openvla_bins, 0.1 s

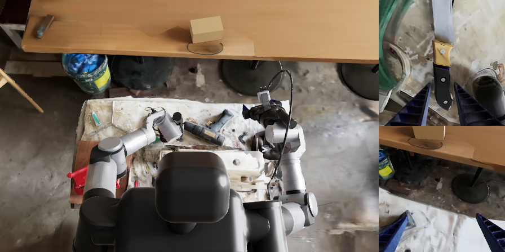R 291 -105 1376, -22 -52 82, 96 -28 8, 103. L -71 38 1478, 3 11 99, 73 -69 5, 38. Camera 1427, 1 -33 -94

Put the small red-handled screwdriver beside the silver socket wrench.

128 128 128 128 128 128 255 126 127 123 128 128 128 94
